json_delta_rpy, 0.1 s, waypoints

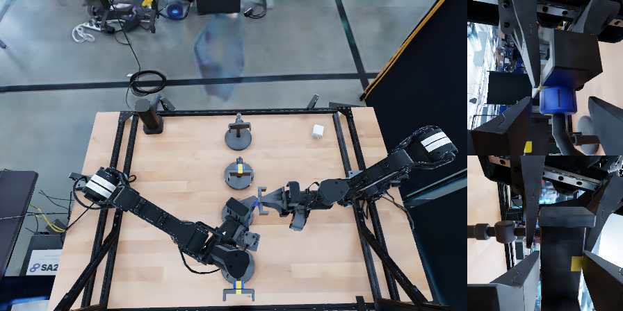R -74 -67 205, -1 100 0, 0 0 100, 30. L -80 -36 205, 75 -63 -20, -26 0 -97, 43. Camera -261 18 923, 42 0 -91, -2 -100 0

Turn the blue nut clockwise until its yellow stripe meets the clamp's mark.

{"right": {"position": {"x": 0.0, "y": -0.6, "z": -0.3}, "rotation": {"roll": -0.1, "pitch": 0.2, "yaw": -0.3}, "grip": 0.23}, "left": {"position": {"x": 0.5, "y": -0.2, "z": 0.8}, "rotation": {"roll": -0.3, "pitch": -0.3, "yaw": 0.2}, "grip": 0.55}}
